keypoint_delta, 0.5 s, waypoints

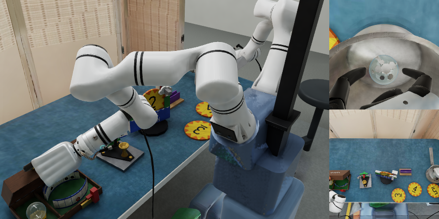R 239 724 1407, 8 99 15, -80 -2 60, 67, tips 0 83 134, -10 140 158, -18 81 95, -35 85 84, -51 84 72. L -343 579 619, -69 44 57, -64 0 -77, 44, tips 2 88 129, 20 127 159, 26 76 99, 42 76 86, 54 81 69. Camera 762, 0 55 84, 100 0 0

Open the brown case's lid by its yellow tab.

R500500500506501494494501503t500501499i500500500 L432493555523480540467480472t500500500i500500500
